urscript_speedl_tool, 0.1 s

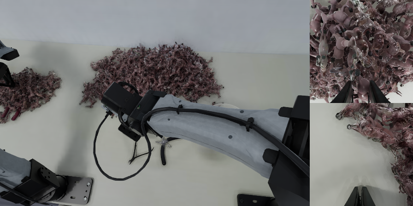R -96 531 161, -30 94 19, 53 0 85, 5. L -530 476 295, -2 100 0, 96 2 -29, 19. Camera 548, -4 91 40, 100 5 0

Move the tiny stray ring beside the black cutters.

speedl(in_tool([0.006, 0.001, -0.006, 0.00, 0.00, 0.00]), a=5) # right
rq_move(255) # right
speedl(in_tool([-0.003, 0.003, -0.006, 0.00, 0.00, 0.00]), a=5) # left
rq_move(218) # left
